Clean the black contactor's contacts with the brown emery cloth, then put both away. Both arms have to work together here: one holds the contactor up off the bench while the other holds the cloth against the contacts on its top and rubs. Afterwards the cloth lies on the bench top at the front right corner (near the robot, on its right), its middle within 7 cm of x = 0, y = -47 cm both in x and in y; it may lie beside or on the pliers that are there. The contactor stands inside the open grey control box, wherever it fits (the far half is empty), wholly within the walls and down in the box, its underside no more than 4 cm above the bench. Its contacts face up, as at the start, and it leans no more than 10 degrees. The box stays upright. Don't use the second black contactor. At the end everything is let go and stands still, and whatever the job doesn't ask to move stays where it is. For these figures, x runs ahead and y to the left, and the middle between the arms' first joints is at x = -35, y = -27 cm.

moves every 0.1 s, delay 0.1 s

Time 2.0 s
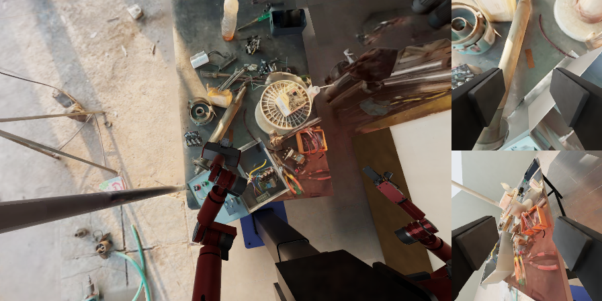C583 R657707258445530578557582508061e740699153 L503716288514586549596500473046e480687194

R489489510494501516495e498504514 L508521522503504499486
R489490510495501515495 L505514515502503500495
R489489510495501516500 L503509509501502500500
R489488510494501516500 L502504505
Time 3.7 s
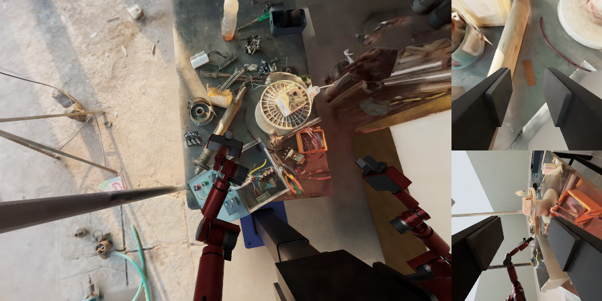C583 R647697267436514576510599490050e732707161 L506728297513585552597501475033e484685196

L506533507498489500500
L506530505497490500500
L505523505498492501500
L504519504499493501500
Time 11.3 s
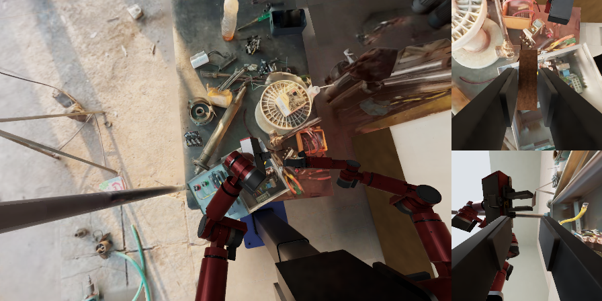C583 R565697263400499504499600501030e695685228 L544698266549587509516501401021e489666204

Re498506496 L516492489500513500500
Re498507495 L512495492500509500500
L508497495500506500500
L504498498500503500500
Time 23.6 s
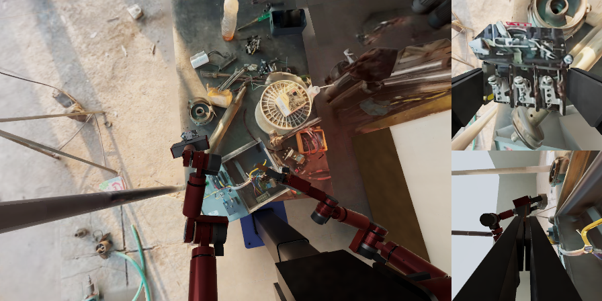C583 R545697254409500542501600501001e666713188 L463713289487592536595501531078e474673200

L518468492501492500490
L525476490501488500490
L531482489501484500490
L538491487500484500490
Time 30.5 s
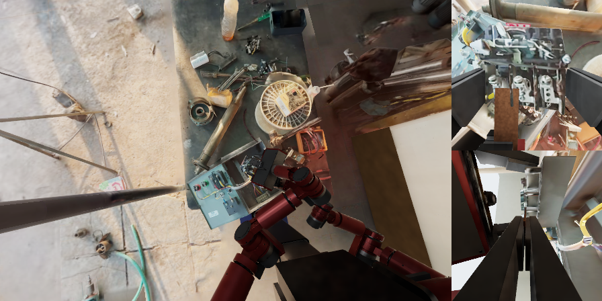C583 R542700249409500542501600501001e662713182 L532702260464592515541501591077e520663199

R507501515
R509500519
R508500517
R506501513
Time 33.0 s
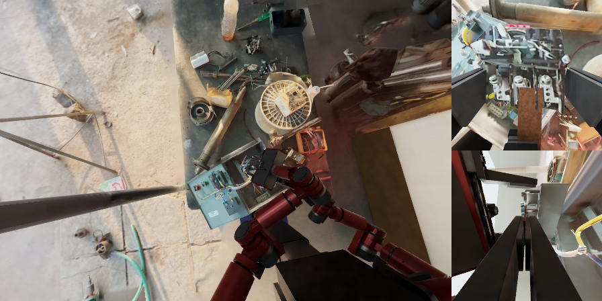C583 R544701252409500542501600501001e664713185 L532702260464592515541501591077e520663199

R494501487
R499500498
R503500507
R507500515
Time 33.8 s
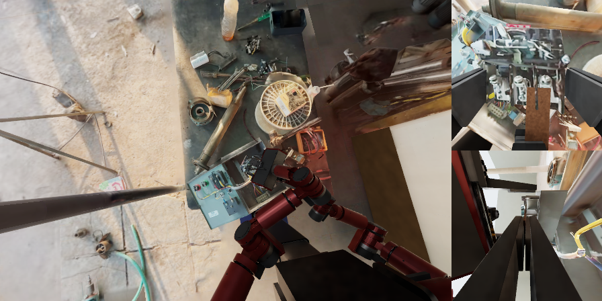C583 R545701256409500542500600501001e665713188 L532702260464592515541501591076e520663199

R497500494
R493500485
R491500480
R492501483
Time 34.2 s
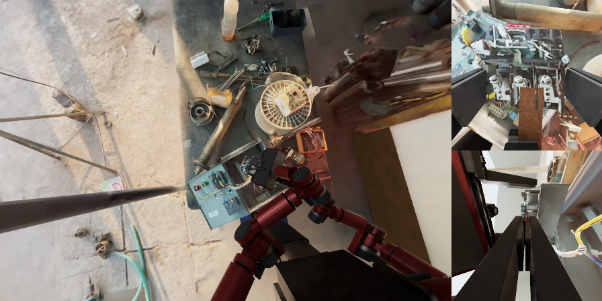C583 R543701251409500542501600501001e663713185 L532702260464592515541501591076e520663199

R494501488
R499500498
R503500506
R507500515
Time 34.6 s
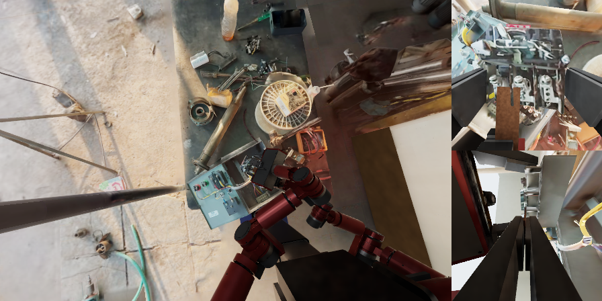C583 R542701250409500542501600501001e662713183 L532702260464592515541501591076e520663199

R509500520
R508501517
R506501512
R503500506
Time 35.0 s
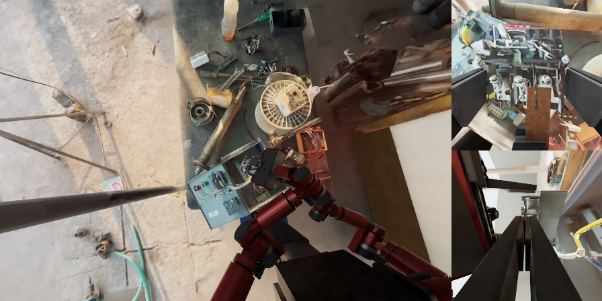C583 R545701256409500542500600501001e665713188 L532702260464592515541501591076e520663199

R501500503
hold
hold
hold
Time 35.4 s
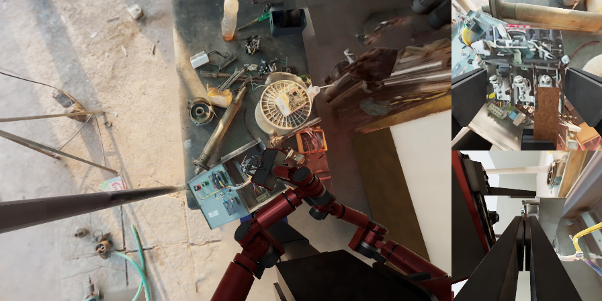C583 R546701257409500542501600501001e666712189 L532702260464592515541501591076e520663199

hold
R502496499
R504491498
R516490492
R528491487
R538497485 Le489497506
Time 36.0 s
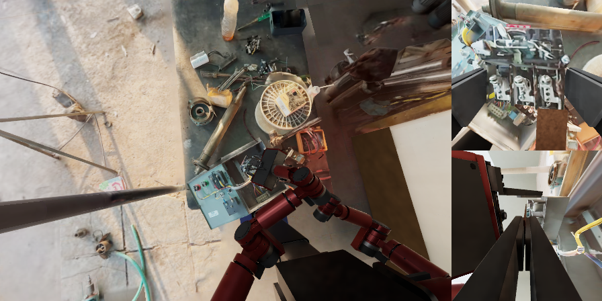C583 R550697255409500542501600501001e671714190 L532702260464592515541501591076e520663199

R542501485 Le488496507
R546510487499498498499 L497501504501504501490
R549516489498495495499 L501504505501507500490
R551520493499494493499 L501507506500511500490
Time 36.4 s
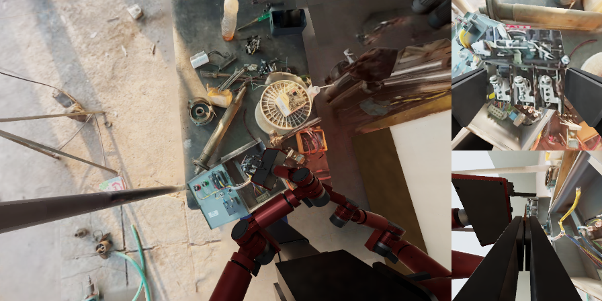C583 R568698248408502539502600499001e690715189 L532702261465592517544501590076e517663200

R552522495500494493500 L502509508499514501490e482504506
R552523496499494494500 L502510508499515501490e480503506
R552523496499495494500 L499508509500515501490
R552523496499495493500 L501510507500515500490
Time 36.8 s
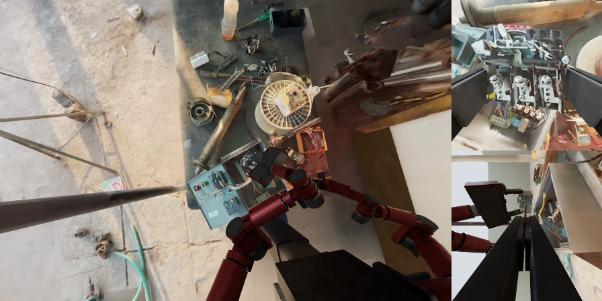C583 R592708244405511529511599498001e720705195 L533705266470592525565501576076e512666201

R552523495499494493499 L501511506499515500490
R552523496499494493500 L501515505499511500490
R552524496499495493499 L501518503499508500490
R543528495498496491499 L500523499499505500490
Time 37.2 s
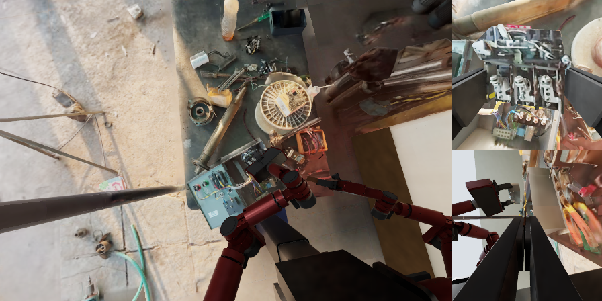C583 R610716241404519521519598497001e737692196 L534709269474592530576500565076e508670201

R535532493498497488499 L500527497
R524532492498498485499 L500528496
R515533491498499484499 L500528496e502513494
R510531490498500484499 L501528496e503514493
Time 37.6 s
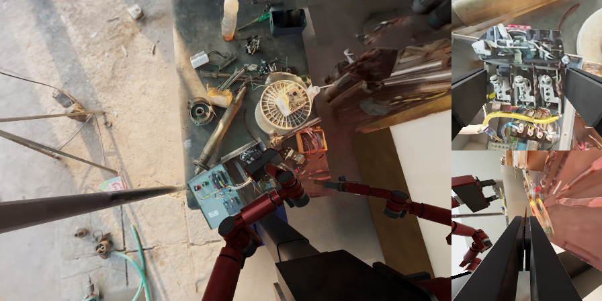C583 R623730238409538516537593494001e745681198 L533718270475592531578500563076e507675200

R508532490498500484499 L503529494
R504522494499499491499 L502528495
R501514498500499497499 L501528496
R500513499 L501522496
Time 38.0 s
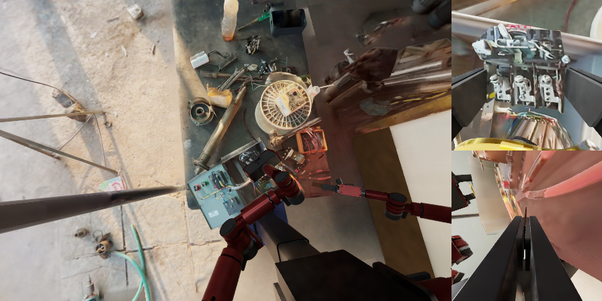C583 R626742235417554515553584491001e744677203 L534729269475592531578500563076e508680197

R499511499 L500516496
R499506499 L501513496e503504497
R499502499 L501512496e504504496
L503513496
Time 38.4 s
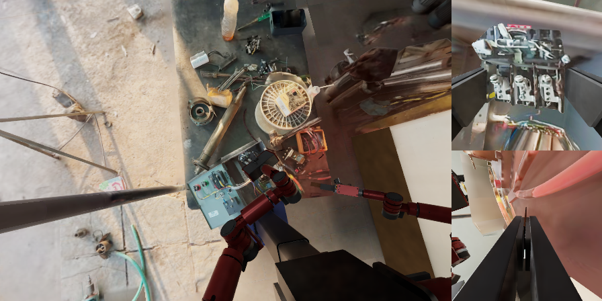C583 R626745235417554515554584491001e743679203 L533734269474592531578500563076e508683195

L502512497
L502508496
L502504496
L502503497
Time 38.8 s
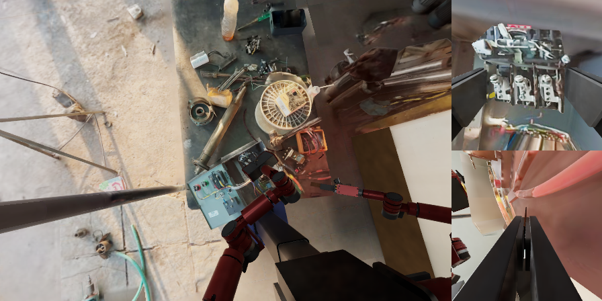C583 R626745235417554515554584492001e743680203 L533737269475592531578501563076e509684194

L502503498
L501503497
L500501498
hold
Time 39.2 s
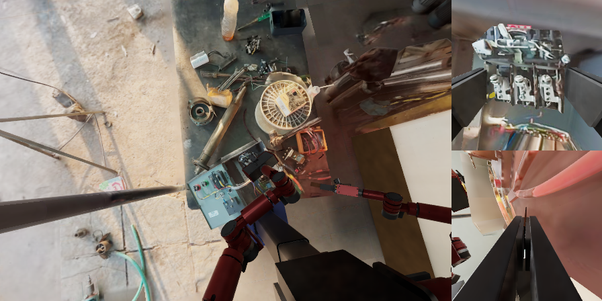C583 R626745235417554515554584492001e743680203 L534738269475592530578500563076e509684195

hold
hold
hold
R500500500500500500515 L500500500500500500514
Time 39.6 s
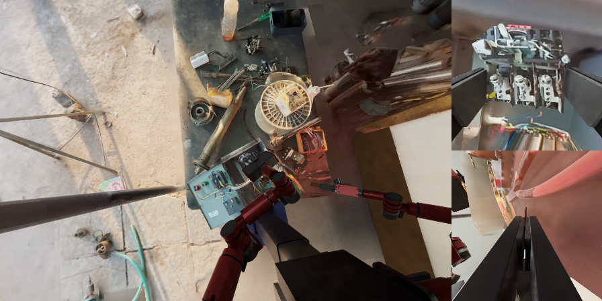C583 R626745235417554515554584492001e743680203 L534738268475592530578500563076e508684195

R500500500500500500515
R500500500500500500507
hold
hold
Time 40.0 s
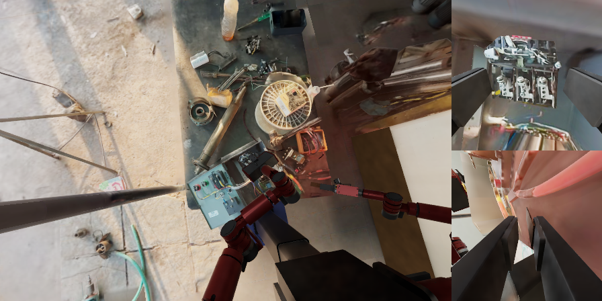C583 R626745235417554515554584492016e743679202 L534738268475592530578500563080e508684195

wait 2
R504501499 L500496500
R508501498 L500491500
R513503498 L501485500
R516503498 L501481501
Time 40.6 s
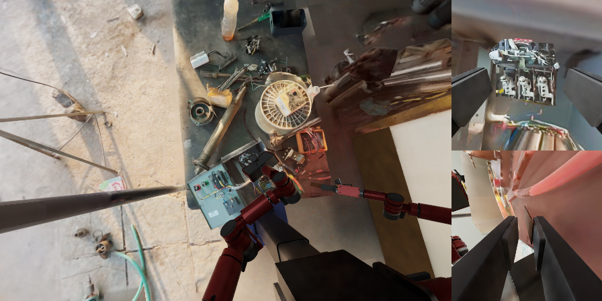C583 R628745234417554514553584492016e745679201 L533735268475592530578501563079e508683195

R519500498 L501470501
R520497498 L501460501
R525487497 L501457501
R528477497 L500456500
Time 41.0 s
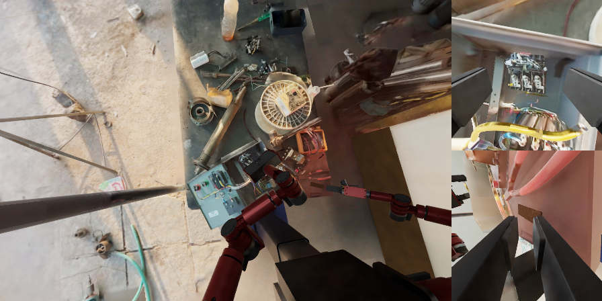C583 R635744232417554514553584492016e749674197 L533722268475592529578501563079e509679197

R530473499 L491461493
R530472499 L483466487
R527476500 L475476482
R523479501 L471482479
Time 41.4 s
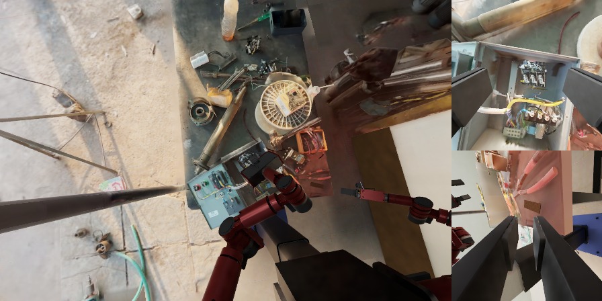C583 R647733230417554514553584492016e757662190 L528707263475592530578501563079e506676199

R516485501e508491479 L473487480
R511490502e505496484 L476489483
R506498498 L483493488
R502500499 L490495492
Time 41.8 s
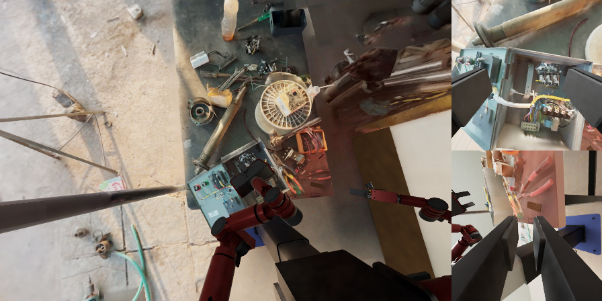C583 R652728230417554514553584492016e760658184 L517701256475592530578501563079e499681198

L495497496
L499499500
hold
hold
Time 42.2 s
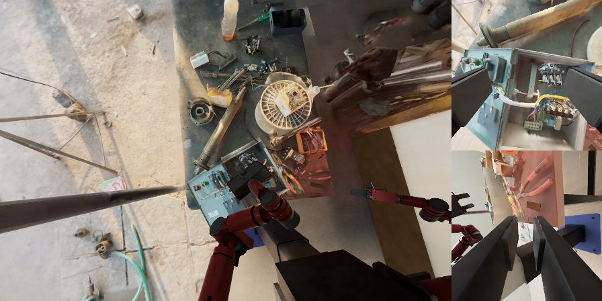C583 R653728230417554515553584492016e760658183 L516700254475592530578501563079e498682198

hold
hold
hold
hold
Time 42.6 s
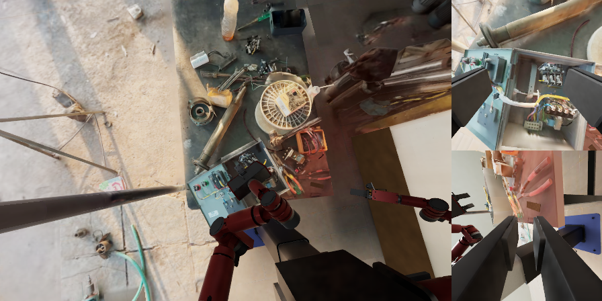C583 R653728230417554515554584492016e760658183 L516700254475592530578501563079e498682198

hold
hold
hold
hold
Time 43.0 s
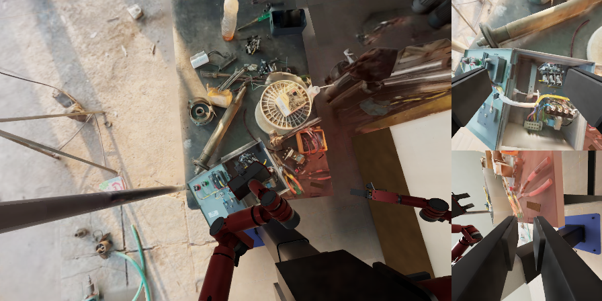C583 R653728230417554515554584492016e760658183 L516700254475592530578500563079e498682198

hold
hold
hold
hold
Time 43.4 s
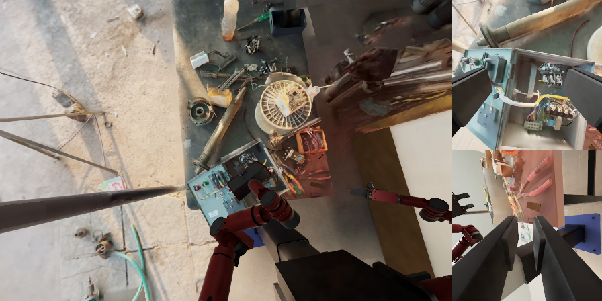C583 R653728230417554515554584492016e760658183 L516700254475592530578500563079e498682198

done
